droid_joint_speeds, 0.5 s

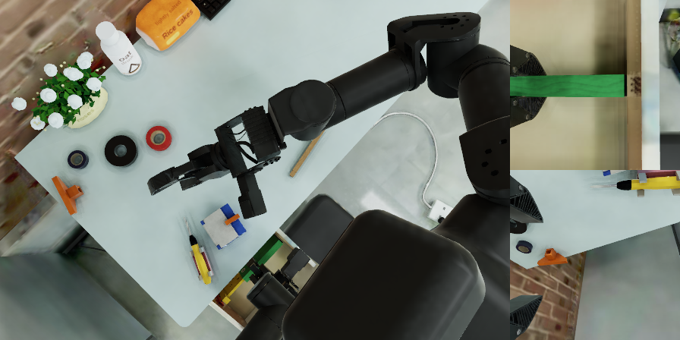R joints -42 -47 71 -121 40 5 33, 401 78 198, 36 74 -56, 24 51 83, 85. L joints -14 20 -96 -79 9 58 24, 148 82 -235, 40 -3 -92, -92 -1 -40, 20. Camera 199 22 998, 11 -12 -99, -73 -69 0

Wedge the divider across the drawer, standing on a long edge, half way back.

[0.00, 0.00, 0.00, 0.00, 0.00, 0.00, 0.00, 0.21, 0.00, -0.08, 0.01, 0.10, 0.00, 0.02, 0.00, 0.85]
